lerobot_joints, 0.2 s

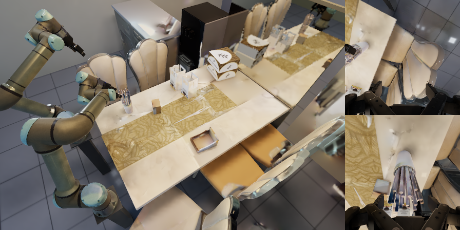R joints 146 -67 90 -137 -120 -312, 394 299 238, 61 2 -79, -4 100 -1, 87. L joints 116 -116 94 -89 -92 3, 275 565 475, 32 13 -94, -39 92 0, 87. Camera 204 -728 1212, 34 51 -79, 84 -55 0
{"right_j1.pos": 146.4, "right_j2.pos": -67.4, "right_j3.pos": 89.8, "right_j4.pos": -136.6, "right_j5.pos": -120.3, "right_j6.pos": -312.1, "right_grip.pos": 100, "left_j1.pos": 116.1, "left_j2.pos": -115.8, "left_j3.pos": 94.5, "left_j4.pos": -89.3, "left_j5.pos": -91.7, "left_j6.pos": 3.3, "left_grip.pos": 99}

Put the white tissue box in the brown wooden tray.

{"right_j1.pos": 145.9, "right_j2.pos": -69.1, "right_j3.pos": 87.9, "right_j4.pos": -131.5, "right_j5.pos": -118.9, "right_j6.pos": -306.3, "right_grip.pos": 100, "left_j1.pos": 116.1, "left_j2.pos": -115.8, "left_j3.pos": 94.5, "left_j4.pos": -89.3, "left_j5.pos": -91.7, "left_j6.pos": 3.3, "left_grip.pos": 100}
